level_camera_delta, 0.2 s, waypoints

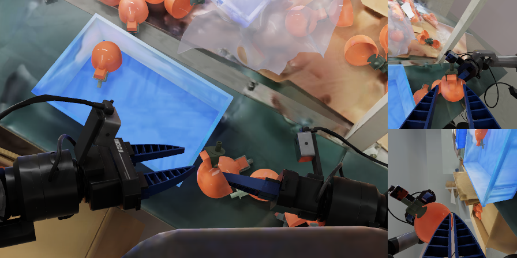R 47 764 150, -96 4 27, 4 100 1, 3. L -19 689 160, 93 27 23, 35 -57 -75, 41. Camera 930, 0 96 29, 100 0 0

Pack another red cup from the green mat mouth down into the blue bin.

R500500500500500500497 L521508503499501494501
